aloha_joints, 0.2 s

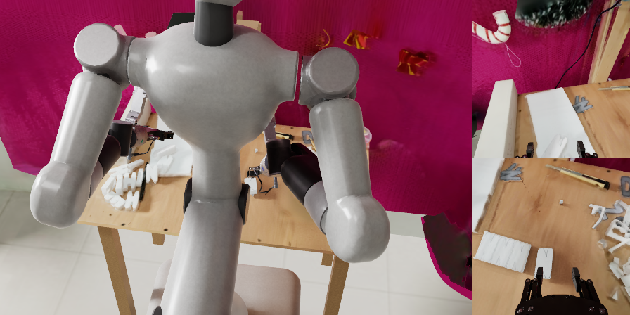R joints -55 13 -26 -131 1 37 -17, 174 -89 83, 57 20 -80, 28 -96 -4, 47. L joints 56 8 -3 -128 -3 17 -7, 256 229 124, 80 -13 -59, -15 -99 0, 69. Camera -968 -189 1260, 71 11 -70, 15 -99 0
[0.975, 0.136, -0.056, -2.232, -0.059, 0.295, -0.129, 1.00, -0.960, 0.226, -0.455, -2.284, 0.011, 0.639, -0.299, 0.68]

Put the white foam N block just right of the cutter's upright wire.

[0.975, 0.136, -0.056, -2.232, -0.059, 0.295, -0.129, 1.00, -0.929, 0.185, -0.513, -2.241, -0.011, 0.667, -0.322, 0.67]
